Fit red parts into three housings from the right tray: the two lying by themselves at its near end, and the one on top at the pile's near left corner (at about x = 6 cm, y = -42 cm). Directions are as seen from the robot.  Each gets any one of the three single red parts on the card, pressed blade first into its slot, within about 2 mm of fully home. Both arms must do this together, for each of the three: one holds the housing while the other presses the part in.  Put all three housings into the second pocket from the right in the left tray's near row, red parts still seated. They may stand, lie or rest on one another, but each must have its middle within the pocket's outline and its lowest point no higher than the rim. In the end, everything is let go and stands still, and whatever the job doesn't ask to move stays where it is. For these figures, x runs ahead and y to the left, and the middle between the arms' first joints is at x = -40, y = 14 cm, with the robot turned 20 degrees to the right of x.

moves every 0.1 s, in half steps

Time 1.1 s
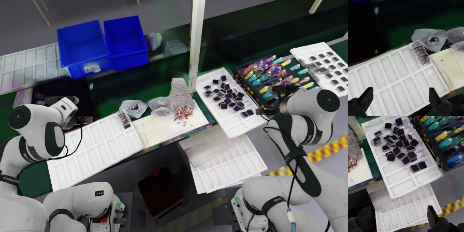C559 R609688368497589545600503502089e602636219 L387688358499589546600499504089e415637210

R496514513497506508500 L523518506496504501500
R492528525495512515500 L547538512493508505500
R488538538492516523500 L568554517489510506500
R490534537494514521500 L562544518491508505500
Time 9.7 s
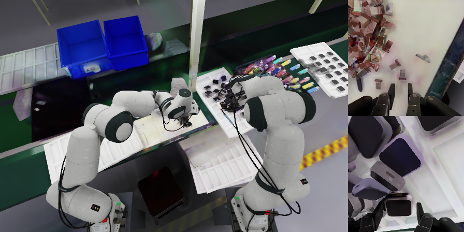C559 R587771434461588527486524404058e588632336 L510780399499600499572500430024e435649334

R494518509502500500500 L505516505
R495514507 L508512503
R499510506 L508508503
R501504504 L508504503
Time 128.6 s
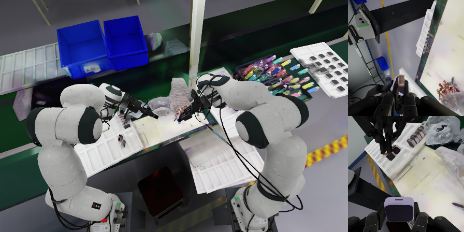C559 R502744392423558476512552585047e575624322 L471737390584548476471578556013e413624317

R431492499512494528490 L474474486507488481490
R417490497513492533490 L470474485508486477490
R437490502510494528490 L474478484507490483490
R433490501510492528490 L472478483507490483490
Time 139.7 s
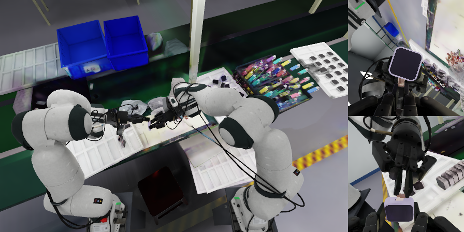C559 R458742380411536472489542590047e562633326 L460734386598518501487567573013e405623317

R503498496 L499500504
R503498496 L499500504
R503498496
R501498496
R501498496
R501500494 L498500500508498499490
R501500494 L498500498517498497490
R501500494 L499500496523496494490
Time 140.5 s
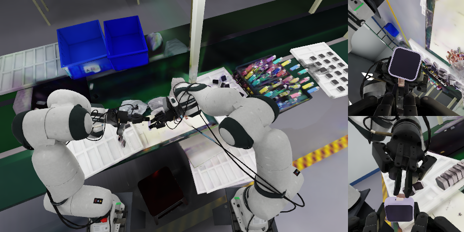C559 R458742381411536472489542590047e562633326 L460733386598518501488564576013e405623317

R501500494 L497498493528494490490
R501500494 L496500489535492485490
R501500494 L494500487541490482490
R501500494 L496504487531490487490
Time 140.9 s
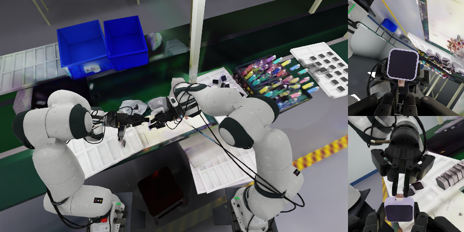C559 R458742380411536472489542590047e562633326 L459733385599511506490551586013e404624319

R501500496 L498508489520492491490
L499510494509494497490
L499510496504496499490
R500496502 L499512496
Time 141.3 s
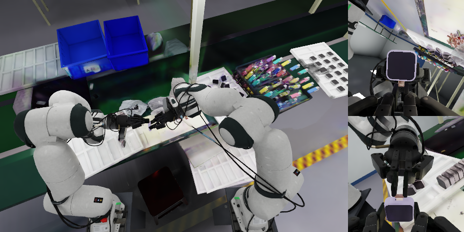C559 R459742380411536471489543590047e562633326 L459734384599508507490546588013e403625320

R500496502 L499514496
R500496502 L499514496
R500496502 L498514498
R500496502 L498512498
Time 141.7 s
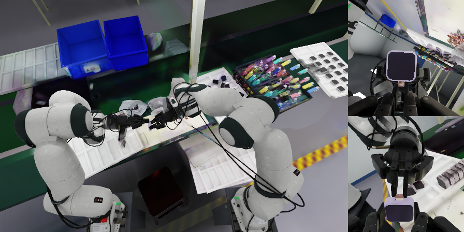C559 R459742380411536471489543590047e562633326 L459734384599507508490546588013e403626320

R500496502 L498512498
R500496502 L498514498
R500496502 L498514498
L499514496
L499514496
L498512498
L498512498
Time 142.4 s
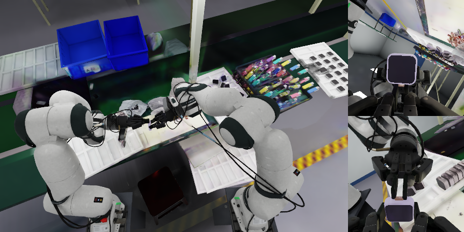C559 R459741380411536472489542590047e562633326 L459734383599506508490546588013e403626321

L498512498
L498512500
L498512500
L500506500
L500500502
L500500502499498504517
L500500502499498504517
L500502502499498504517
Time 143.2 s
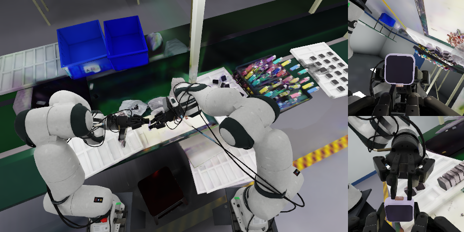C559 R458741379411535471488543590047e562633326 L459734384599506509490546588025e403626321

R502504502 L502500500499498504510
R503508507 L505498497
R505508507 L505498497
R505508507 L505498497
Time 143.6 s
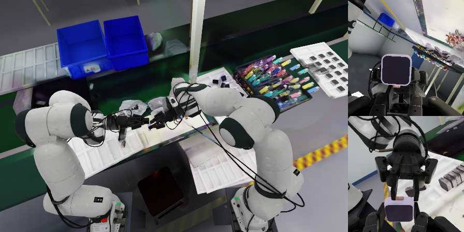C559 R458741379411535471487543590047e562633326 L459735384599507509489546588030e403626320

R503508507 L503498496
R503508507 L503496494
R501506506 L501496494
R501506506 L501496494
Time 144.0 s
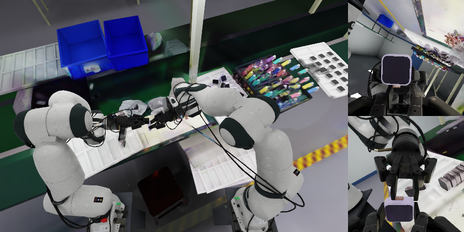C559 R458741379411535471487543590047e562633326 L459735384599508510488545588030e403625319

R480518489508504499490 L494472497500502502500
R458530473518508499490 L490450500499506506500
R438538455524510500490 L485428504497508508500
R429548438530510501490 L472420485496510513500
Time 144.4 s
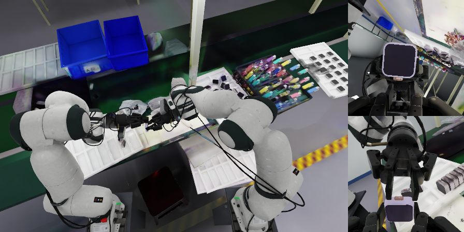C559 R452743377410537477491537593047e560633324 L458731384599511508487545588030e403622315

R428550431533510499490 L459420467497512518500
R435550437533510499490 L451426451497512520500
R437550441533510499490 L449430441495512519500
R438552443532510501490 L450432437494512521500
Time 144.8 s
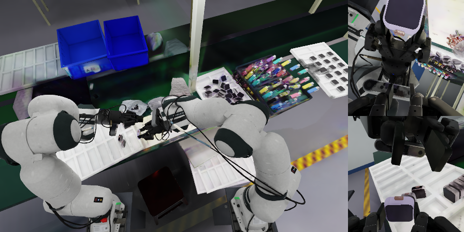C559 R441748367409539488497523597047e554633319 L451722379598521503488544589030e401616303

R438554447532510501490 L452436437494512521500
R437564449533510499490 L452436437494512521500
R434568455533510497490 L452436437494512521500
R435568463533510497490 L453440440495512519500
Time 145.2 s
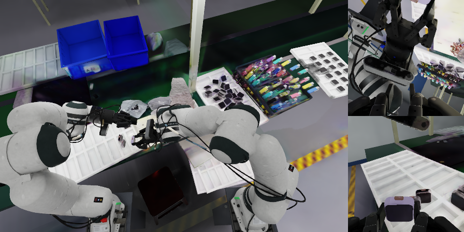C559 R432753359408539499503509600047e549636315 L445715371595532497488544589030e400611289

R447558477525506498490 L463452453496508513500
R455558489517502497490e443546478 L466458458496508512500
R463556502511502498490e443546476 L470466463494506511500
R466554507509500497490 L469470465494506511500
